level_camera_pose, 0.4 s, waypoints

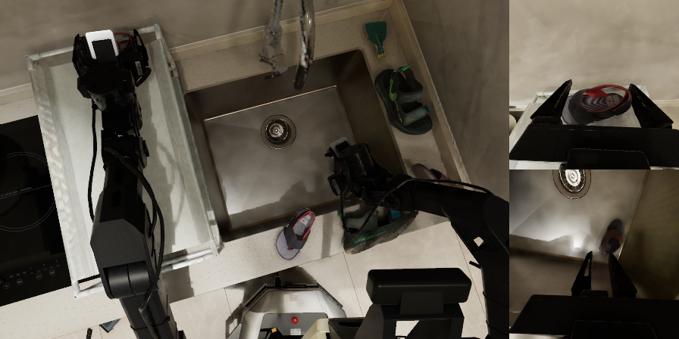R 256 877 128, -7 92 38, 89 -11 44, 26. L -258 606 337, -29 21 93, 95 17 26, 94. Camera 1054, 3 99 15, 100 -3 0
R564719282493592538589489544026 L435651334471521593595517526094

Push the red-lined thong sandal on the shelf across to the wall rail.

R572729285496594533595493529026 L435652334470522593595517526094
